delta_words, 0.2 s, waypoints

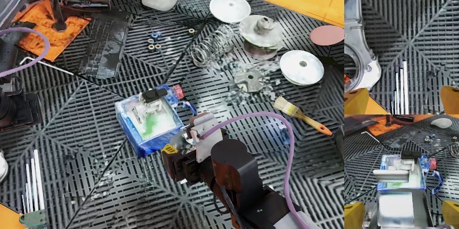R 67 660 358, -43 41 80, 88 1 47, 76. L -296 662 402, -12 92 38, 96 1 30, 73. Camera 854, 4 84 54, 100 -5 0

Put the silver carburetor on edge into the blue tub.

R left 6 up 3 away 14 tipaway 3 tipleft 1 close 39 L tipaway 0 open 1
